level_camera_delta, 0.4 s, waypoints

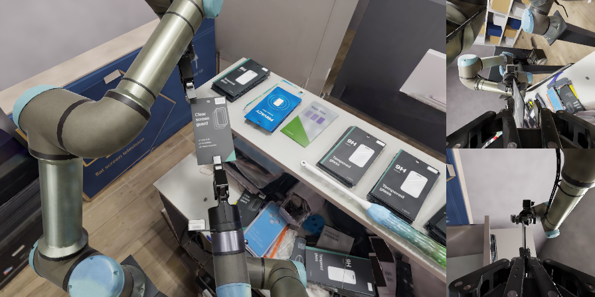R -17 540 353, -13 -31 94, 6 -95 -30, 3. L -89 478 524, 23 46 -86, -13 89 44, 35. Camera 913, 0 81 59, 100 0 0

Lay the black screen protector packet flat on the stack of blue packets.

R512485518491515499497 L486498497506500501501
